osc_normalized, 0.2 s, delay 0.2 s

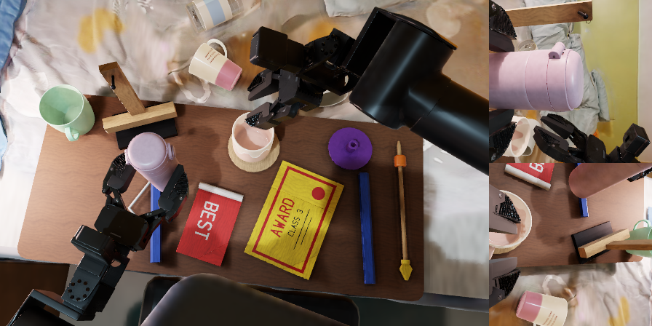R 468 40 201, -2 57 -82, 100 2 0, 30. L 341 189 229, 95 -28 -12, -29 -96 -1, 64. Camera 164 24 925, 26 3 -97, 10 -99 0

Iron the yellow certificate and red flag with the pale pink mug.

[0.003, -0.001, -0.006, 0.000, 0.000, 0.000, 0.28, -0.070, 0.178, -0.011, -0.015, 0.001, 0.013, 0.45]
